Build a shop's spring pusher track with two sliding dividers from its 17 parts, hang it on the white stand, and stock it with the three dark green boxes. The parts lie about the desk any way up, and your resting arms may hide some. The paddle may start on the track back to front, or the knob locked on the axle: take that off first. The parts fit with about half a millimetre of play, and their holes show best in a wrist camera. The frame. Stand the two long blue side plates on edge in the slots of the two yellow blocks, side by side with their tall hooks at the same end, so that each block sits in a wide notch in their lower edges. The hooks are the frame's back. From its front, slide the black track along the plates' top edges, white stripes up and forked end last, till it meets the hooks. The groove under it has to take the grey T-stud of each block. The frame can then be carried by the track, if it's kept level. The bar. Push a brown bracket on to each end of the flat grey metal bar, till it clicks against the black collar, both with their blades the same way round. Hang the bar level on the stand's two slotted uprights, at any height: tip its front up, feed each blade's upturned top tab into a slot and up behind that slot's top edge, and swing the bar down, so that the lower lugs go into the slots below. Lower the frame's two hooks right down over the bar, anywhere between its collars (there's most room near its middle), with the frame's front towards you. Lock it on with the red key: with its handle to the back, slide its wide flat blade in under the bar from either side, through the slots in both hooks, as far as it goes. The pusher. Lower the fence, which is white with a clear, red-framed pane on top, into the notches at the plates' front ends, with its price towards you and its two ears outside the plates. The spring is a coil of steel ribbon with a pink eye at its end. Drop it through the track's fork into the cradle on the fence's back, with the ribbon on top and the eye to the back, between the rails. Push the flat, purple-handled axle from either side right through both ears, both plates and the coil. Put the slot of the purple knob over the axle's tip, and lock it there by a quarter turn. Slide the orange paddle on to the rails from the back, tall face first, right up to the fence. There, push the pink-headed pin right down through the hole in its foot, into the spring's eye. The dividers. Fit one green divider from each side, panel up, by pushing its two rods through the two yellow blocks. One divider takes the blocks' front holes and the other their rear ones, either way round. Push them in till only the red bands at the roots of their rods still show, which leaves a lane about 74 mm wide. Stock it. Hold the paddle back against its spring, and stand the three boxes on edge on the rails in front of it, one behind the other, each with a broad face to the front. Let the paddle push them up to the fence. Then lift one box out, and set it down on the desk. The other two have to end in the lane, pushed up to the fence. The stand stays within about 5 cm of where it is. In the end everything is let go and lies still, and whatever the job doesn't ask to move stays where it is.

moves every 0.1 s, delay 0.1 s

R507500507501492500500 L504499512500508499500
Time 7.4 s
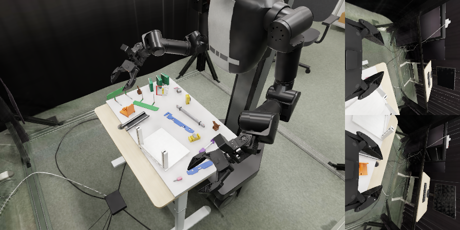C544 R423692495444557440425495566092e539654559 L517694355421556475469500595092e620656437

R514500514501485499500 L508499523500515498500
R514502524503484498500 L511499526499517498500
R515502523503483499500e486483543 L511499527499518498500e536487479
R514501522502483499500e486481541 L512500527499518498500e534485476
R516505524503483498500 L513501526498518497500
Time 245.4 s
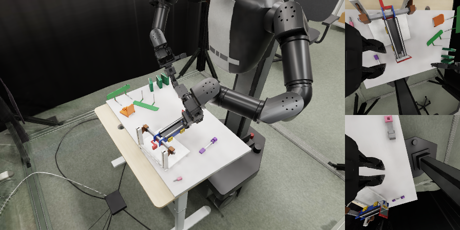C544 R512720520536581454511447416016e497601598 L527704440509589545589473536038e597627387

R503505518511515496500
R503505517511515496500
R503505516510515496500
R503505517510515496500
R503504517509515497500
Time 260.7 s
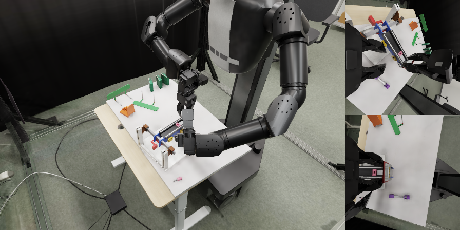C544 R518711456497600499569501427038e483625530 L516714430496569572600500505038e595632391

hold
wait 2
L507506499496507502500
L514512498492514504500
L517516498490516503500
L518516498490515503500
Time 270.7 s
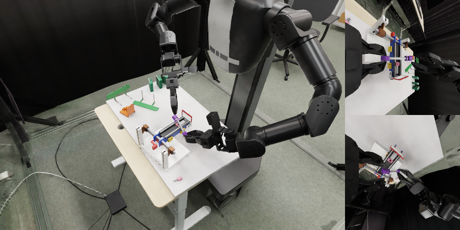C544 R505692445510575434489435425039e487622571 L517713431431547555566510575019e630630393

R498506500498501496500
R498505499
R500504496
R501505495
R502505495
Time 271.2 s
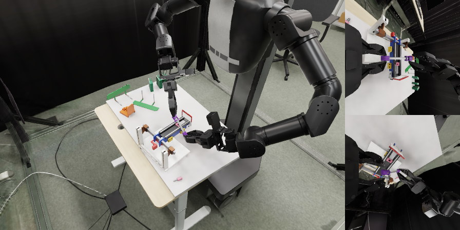C544 R504695443513573432485434426039e488623571 L517713431431547555566510575019e630630393

R502504497
R502502499500500500461
R501501500500500500461
R501500500500500500472
R501500500500500500480
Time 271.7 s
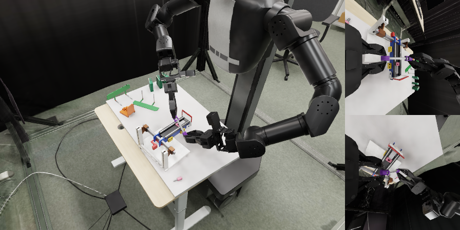C544 R504696443513573432485434426021e488624569 L517713431431547555566510575019e630630393

R501500500500500499480
R501500500500500499480
hold
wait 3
R500500499496495505490
R500499499493490510490
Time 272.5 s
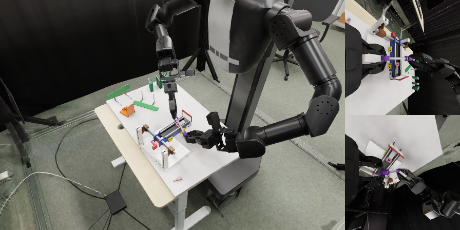C544 R504696442513571431489432428021e488624570 L517713431431547554566510575019e630630393

R500500500492489512490
R499500500492490512490
R499500501492490511490
R499500501492489511490
R499501501492490511490
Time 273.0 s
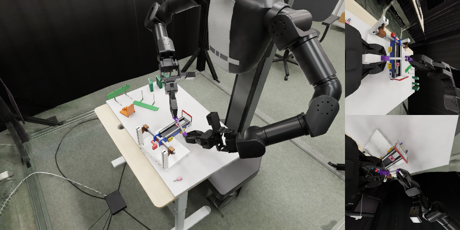C544 R505695442514562423519422440021e487621572 L517713431431547554566510575019e630630393

R498501501492490512490
R498501501492490512490
R498501500493490511490
R498500500493490512490
R498500500492489512490
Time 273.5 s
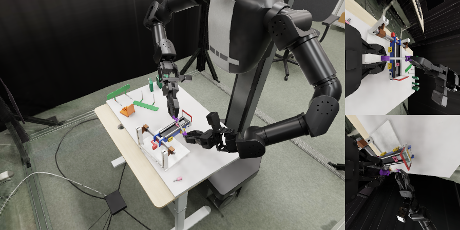C544 R505695442517553417546421459021e486620572 L517713431431547554566510575019e630630393

R499500501492489511490
R499500500492490512490
R499500500492490512490
R499500500492490511490
R498500500492490511490
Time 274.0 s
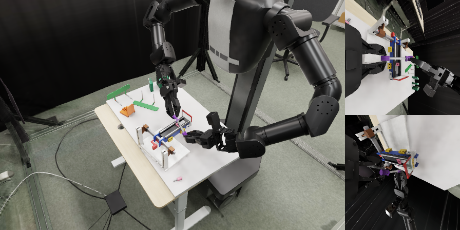C544 R505694442523545414566428480021e486620572 L517713431431547554566510575019e630630393

R498500500491490512490
R499500499491490512490e503505499
R500500500492489511490
R499500500492490511490
R498500499492490512490
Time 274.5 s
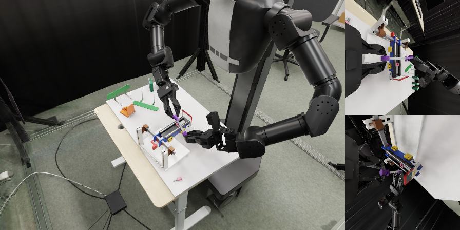C544 R506694442533537413583444508021e486621571 L517713431431547555566510575019e630630393

R500500499492490512490
R499500499491490511490
R500500500495494506490
hold
hold
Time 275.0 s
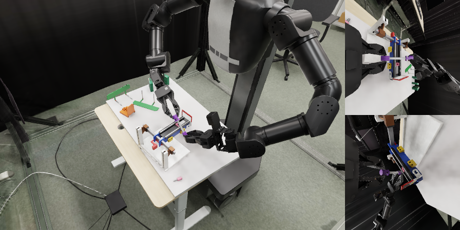C544 R506694442539533414587458524021e486622569 L517713431431547555566510575019e630630393

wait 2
R500499501
R500498502
R499498502
R499498501
R499498501
hold
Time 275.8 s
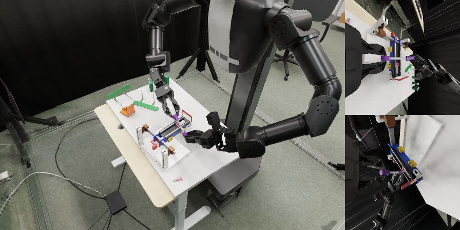C544 R506693442539533414588458524021e486622569 L517713431431547555566510575019e630630393

hold
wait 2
R498497502
R496494504
R495493505
R494492504
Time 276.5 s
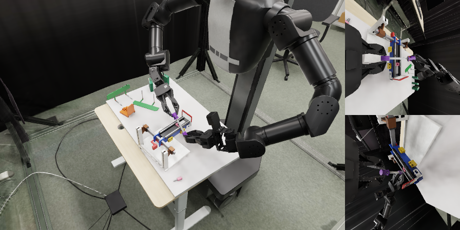C544 R505692444539533414587458524021e486621570 L517713431431547555566510575019e630630393

R496495502
R498497500
hold
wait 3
R510501510498500506490 L510495499497500495490
R521503520496499512490 L520490498493500491490
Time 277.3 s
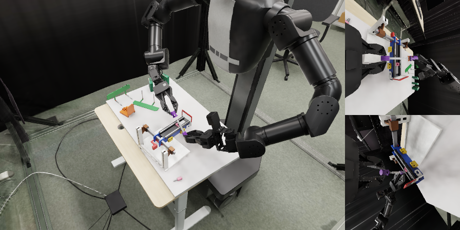C544 R503690445538533414589461524021e486619573 L518713431431549554566510575019e631629393

R527507524497499510490 L520486500493501493490
R527507523497499510490 L515491501494501493490
R527505524497499513490 L514497500493501491490
R525505523497499510490 L509496500493501492490
R526504523497499510490 L508495500493501493490
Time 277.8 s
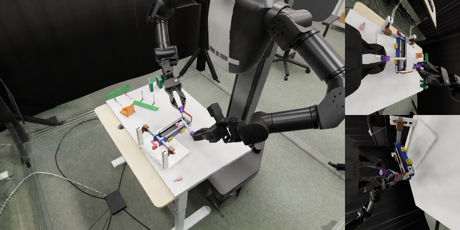C544 R516692457531535412595486528021e490616582 L527711430442567546568508573019e635619387

R527505525496499512490 L509496500492501492490
R527504522497499510490 L508496500493502493490
R515504512499499504490 L508496501493502492490
R506501504 L513499499491501488490
L513498502490502488490
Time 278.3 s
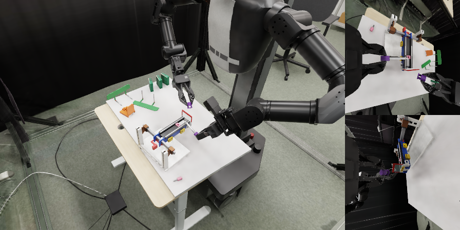C544 R524693464527535411596500529021e493615587 L534712428457583535570506571019e633617385

L512498503490503488490
L513506504492502490490
L510510504494502493490
L512513503495501493490
L507509503496501495490
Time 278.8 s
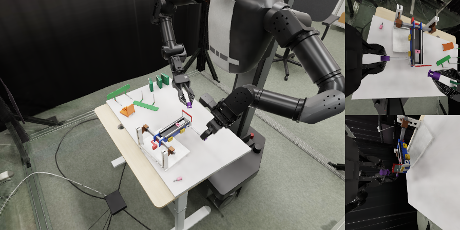C544 R524693464527535410596500529021e493615587 L541716427474594522572504569019e626623386

L501506507498501497490
L498504508499501498490
L497504507
L497504506499500498490
L498504506
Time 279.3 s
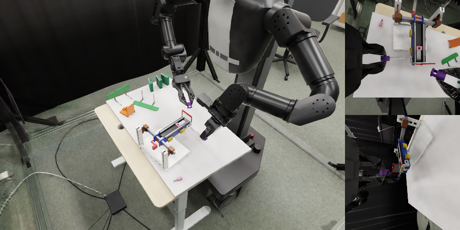C544 R524693464528535410596500529021e493615587 L541718430478596520573503568019e622627387

L496504507499501499490
L498504504
L499502503
hold
hold
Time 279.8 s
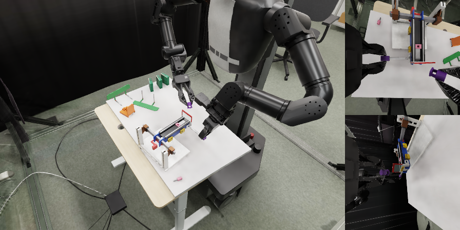C544 R524693464528535410596500530021e493615587 L540719432479596519574503568019e619629389

hold
L499500500
L498499500500499500490
L498499501
L497499501
L498500502
L498500502
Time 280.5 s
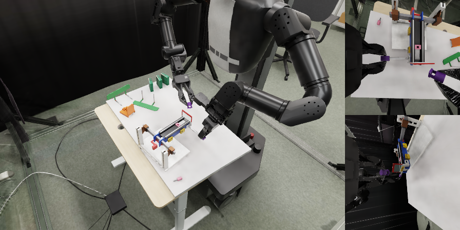C544 R524693464528535410596500530021e493615587 L539719432479596519573503568019e618630389

L498499502
L497499502
L498500502
L498500502
L498500502
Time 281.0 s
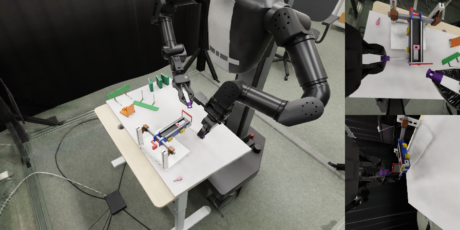C544 R524693464528535411596500530021e493615587 L538719433479596519573502568019e617631389

L498500502
L498500502
L498500502
L498500503
L498500502
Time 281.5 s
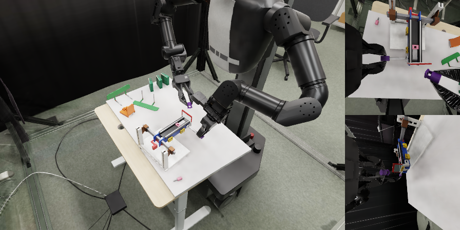C544 R524693464528535411596500530021e493615587 L537719434479596519573503568019e616632390

L498500502
L498500502
L498500502
L498500502
hold
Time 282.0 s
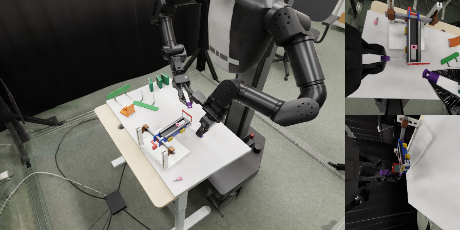C544 R524693464528535411596500530021e493615587 L537719435479596519573502568019e615632390

Le497497497
Le497497497
hold
hold
hold
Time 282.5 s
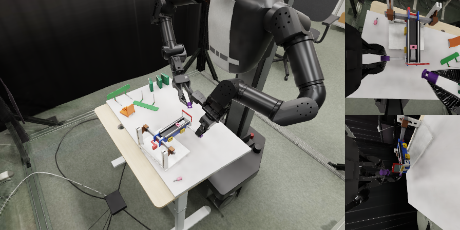C544 R524693464528535411596500530021e493615587 L536719435479596519573503568019e613632390

L498500502
L497500504
L495499505
L495499505
L495500505
L496500505
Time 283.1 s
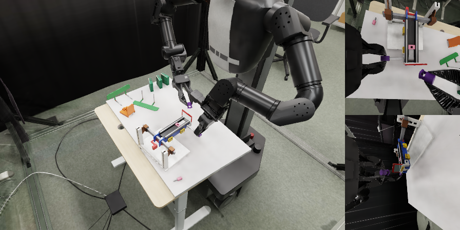C544 R524693464528535411596500530021e493615587 L535719437479596519573503568019e612633391

L497500503
L499499502
hold
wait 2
L498500503
L496500505
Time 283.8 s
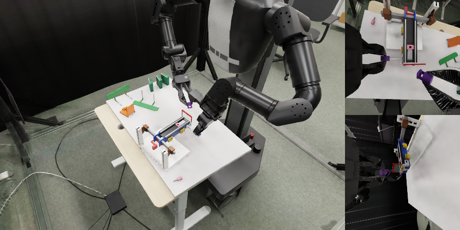C544 R524693464528535411596500530021e493615587 L534719438479596519573503568019e610634392

L495500506
L495500506
L496500506
L496500506
L496500506
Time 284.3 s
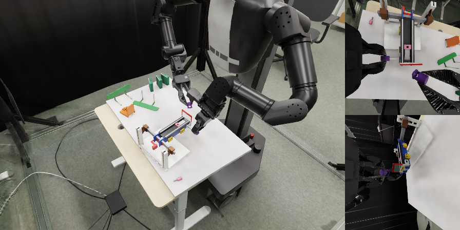C544 R524693464528535411596500530021e493615587 L532719440479596519573503568019e608636393

L495500506
L495500506
L496500506
L496500506
L495500506
